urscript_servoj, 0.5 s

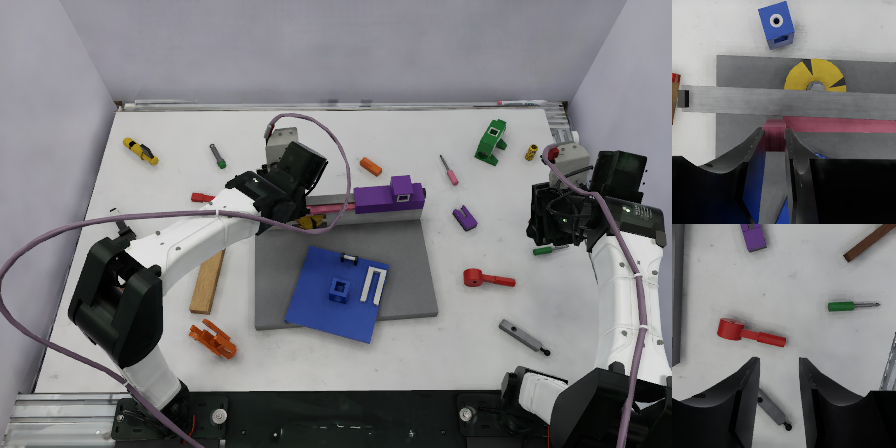R joints -16 67 64 -51 -18 -22, 278 -349 200, 63 13 -77, 19 -98 -1, 30. L joints -38 98 76 -33 -30 -34, 370 104 146, 71 8 -70, 11 -99 0, 16. Camera -168 9 954, 52 0 -86, -1 -100 0
servoj([-0.2832, 1.1693, 1.1205, -0.8929, -0.3107, -0.3844]) # right
rq_move(169) # right
servoj([-0.6693, 1.7041, 1.3326, -0.5772, -0.5174, -0.5973]) # left
rq_move(210) # left

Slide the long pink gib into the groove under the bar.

rq_move(168) # right
servoj([-0.7046, 1.7691, 1.4087, -0.5860, -0.5117, -0.6149]) # left
rq_move(255) # left
